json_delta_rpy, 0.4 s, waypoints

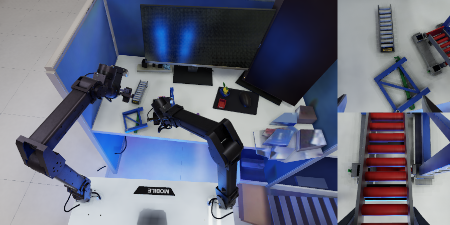R 365 -24 93, 53 11 -84, 15 -99 -3, 47. L 389 173 254, 59 -15 -79, -29 -95 -4, 68. Camera -171 -44 946, 56 0 -83, 4 -100 3

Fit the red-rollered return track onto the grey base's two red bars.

{"right": {"position": {"x": 11.6, "y": -3.4, "z": -12.8}, "rotation": {"roll": -1.5, "pitch": -0.9, "yaw": -1.0}, "grip": 0.38}, "left": {"position": {"x": 0.7, "y": -0.4, "z": 0.7}, "rotation": {"roll": 0.0, "pitch": -0.2, "yaw": 0.0}}}
